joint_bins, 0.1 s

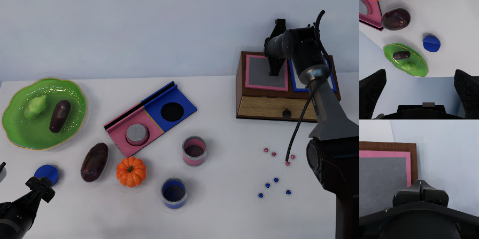R joints 6 139 -133 1 53 101, 614 -238 154, 59 5 -80, 80 -12 59, 0. L joints 7 37 -28 2 44 -47, 193 322 195, 64 12 -76, -62 66 -43, 98. Camera 3 2 855, 49 1 -87, -1 -100 -2

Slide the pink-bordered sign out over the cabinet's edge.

128 129 129 127 128 128 0 128 128 128 128 128 128 252
